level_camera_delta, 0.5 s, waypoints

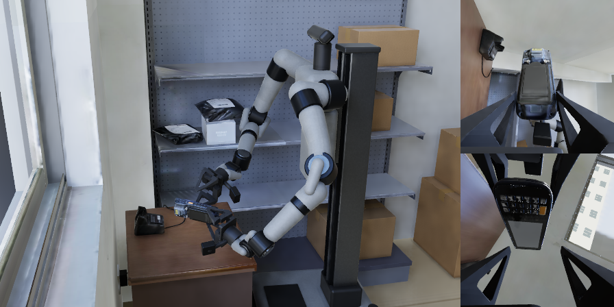R -108 721 1555, -61 31 -73, 8 -89 -45, 88. L -67 767 1501, -69 -30 66, 3 -92 -39, 67. Camera 935, 0 34 94, 100 0 0

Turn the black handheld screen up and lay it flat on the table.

R505503501499500499502 L494488502504498501489
